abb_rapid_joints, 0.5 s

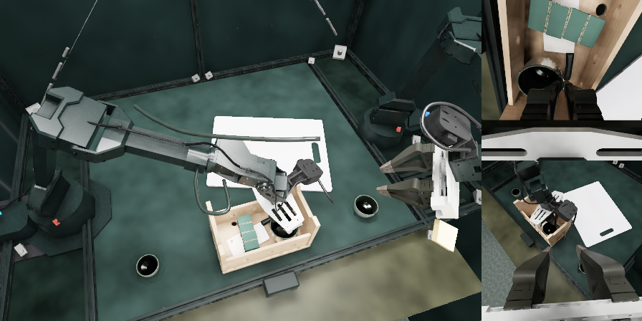R joints 63 10 -14 -46 104 97, -274 -181 273, 49 58 -65, 76 -65 -1, 43. L joints -23 29 -12 9 62 -40, -188 -33 67, 5 -25 -97, 98 22 -1, 6. Camera -461 150 705, 56 -19 -81, -31 -95 1
T_ROB_R: MoveAbsJ [62.7,9.7,-14.0,-46.4,104.3,97.2], vmax, fine, tool0;
T_ROB_R: g_MoveTo 43.3;
T_ROB_L: MoveAbsJ [-22.7,29.2,-12.3,8.8,61.6,-40.3], vmax, fine, tool0;
T_ROB_L: g_MoveTo 6.4;

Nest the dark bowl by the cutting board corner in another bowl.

T_ROB_R: g_MoveTo 43.1;
T_ROB_L: MoveAbsJ [-22.6,27.6,-15.2,8.5,66.1,-39.4], vmax, fine, tool0;
T_ROB_L: g_MoveTo 12.9;
